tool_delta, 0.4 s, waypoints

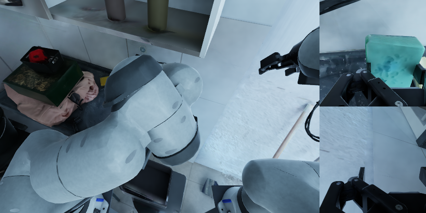R 395 347 437, -2 88 47, -100 -3 3, 88. L -35 647 716, 27 72 65, 90 6 -44, 65. Camera 888, 2 78 63, 100 -2 0

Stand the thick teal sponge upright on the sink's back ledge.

L505493533487504499460
